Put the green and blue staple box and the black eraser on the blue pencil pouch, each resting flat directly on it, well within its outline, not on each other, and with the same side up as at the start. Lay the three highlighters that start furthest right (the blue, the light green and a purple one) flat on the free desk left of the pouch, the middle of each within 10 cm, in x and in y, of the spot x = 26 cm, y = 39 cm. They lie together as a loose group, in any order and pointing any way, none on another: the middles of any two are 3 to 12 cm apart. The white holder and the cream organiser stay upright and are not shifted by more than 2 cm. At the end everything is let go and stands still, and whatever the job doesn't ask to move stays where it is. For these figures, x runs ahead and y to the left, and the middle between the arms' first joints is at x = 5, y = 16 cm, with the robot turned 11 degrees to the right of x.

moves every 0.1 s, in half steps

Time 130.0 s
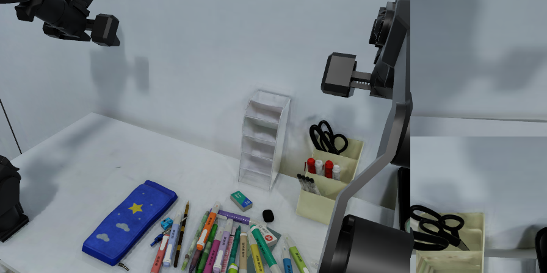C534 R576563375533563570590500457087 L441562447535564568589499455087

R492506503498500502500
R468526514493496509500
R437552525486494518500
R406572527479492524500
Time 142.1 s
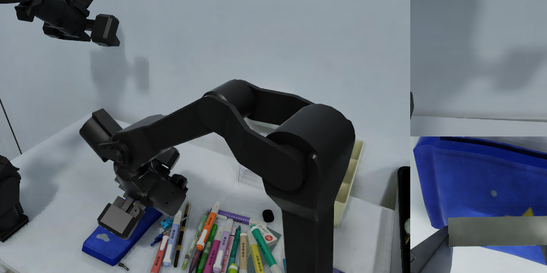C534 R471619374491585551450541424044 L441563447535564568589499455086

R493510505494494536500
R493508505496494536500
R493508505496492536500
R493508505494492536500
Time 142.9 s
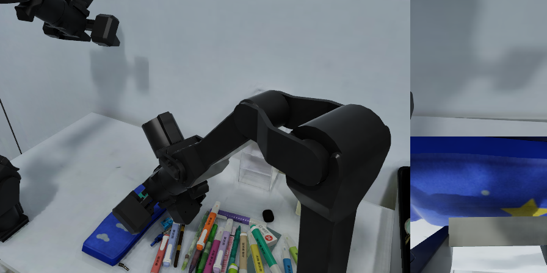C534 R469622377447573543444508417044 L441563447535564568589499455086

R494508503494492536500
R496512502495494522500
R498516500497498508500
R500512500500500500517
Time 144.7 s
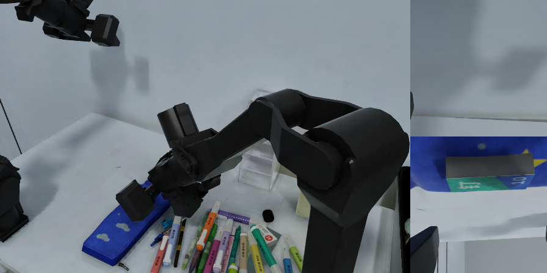C534 R469615377437566540446498416059 L441563447535564568589499455086

R500480502
R500490502530470481500
R500498502561442461500
R500500500578424451500
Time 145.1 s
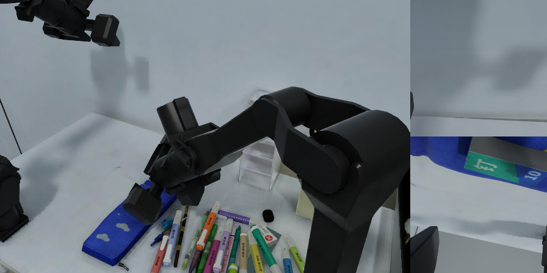C534 R468613377437566540472529408059 L441563447535564568589499455086

R500498502578426453500
R498500500576424453500
R498500500576426453500
R500498500578426453500
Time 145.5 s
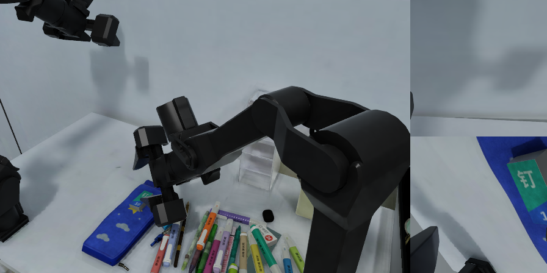C534 R468613377436566541533571437059 L441563447535564568589499455086

R500500500578424453500
R502490496546454471480
R505478495515486490480
R504482496500502500492
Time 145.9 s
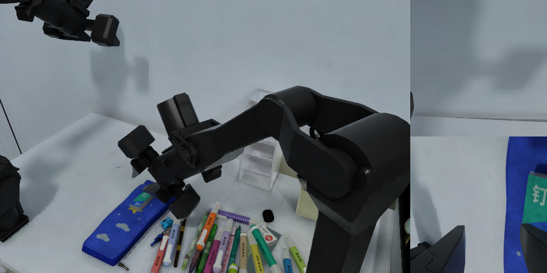C534 R468611376436565540558576469036 L441563447535564568589499455086

R500492500500500500510
hold
hold
hold
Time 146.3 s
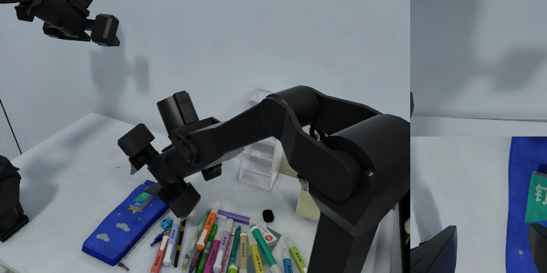C534 R469610376436565541558576469039 L441563447535564568589499455086

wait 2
R510502503502502496500
R537508508506506487500
R577522511509510471500
R613528511511512457500
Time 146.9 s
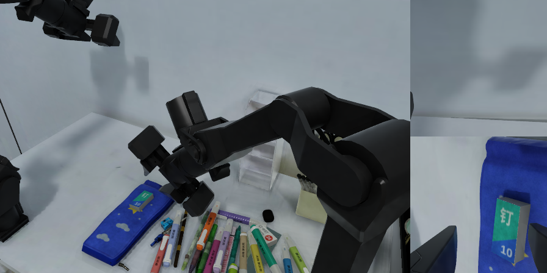C534 R478612378447571546566569470039 L441563447535564568589499455086

R642534505511512445500
R660532493508512436500
R666530477502508432500
R662526463496506433500
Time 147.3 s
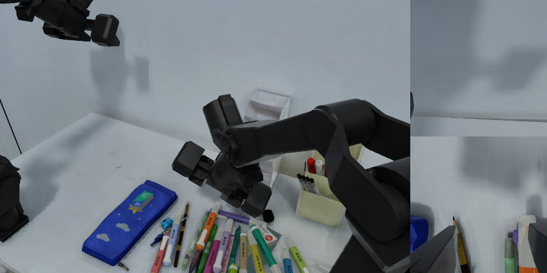C534 R509618376484584551588536468039 L441563447535564568589499455086

R649520453489502436500
R623514448486500446500
R592508454487500460500
R556504470491500475500
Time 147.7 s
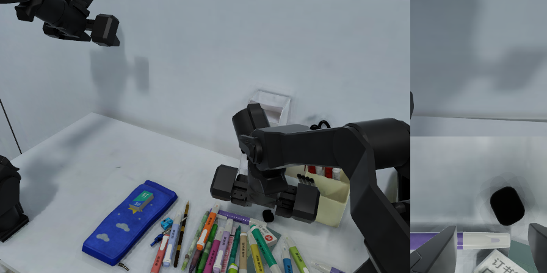C534 R531620367513589544594503467039 L441563447535564568589499455086

R524502487497500490500
R504502496
hold
hold
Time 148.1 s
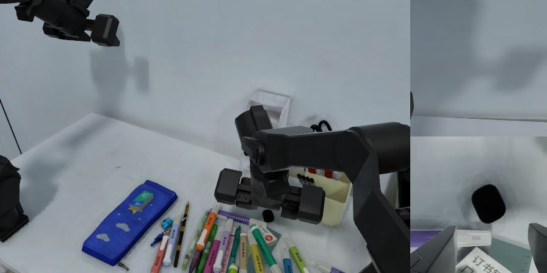C534 R533620366515589544595500467039 L441563447535564568589499455086

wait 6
R501510506
R505522511
R505528511
R503524508
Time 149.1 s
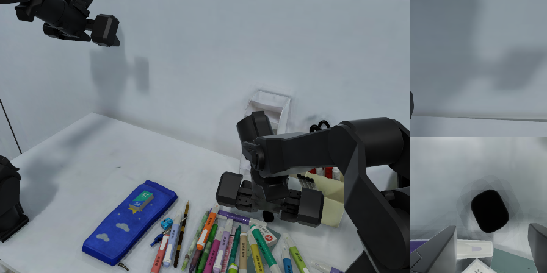C534 R533624367515589544594501467039 L441563447535564568589499455086

R505524509
R505524513
R505528513
R505528513
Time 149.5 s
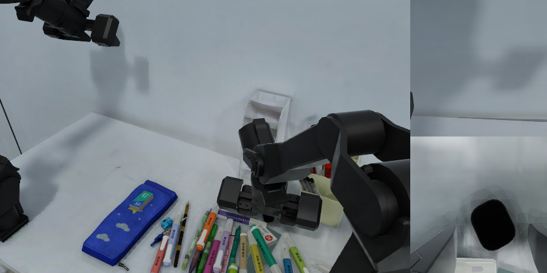C534 R534629370515589544594501467039 L441563447535564568589499455086

R503520508
R503512506
R500506502498498500475
R500504500498498500475
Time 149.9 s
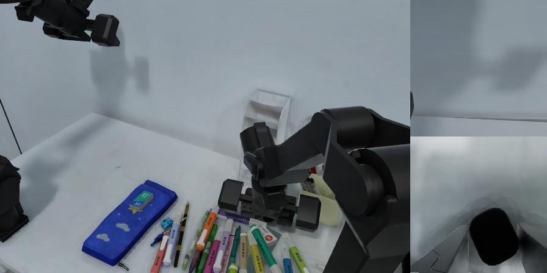C534 R535631371515589543594500467023 L441563447535564568589499455086

R500502500500500500488
R500500500500500500495
R500500500500500500495
R500500500500500500495
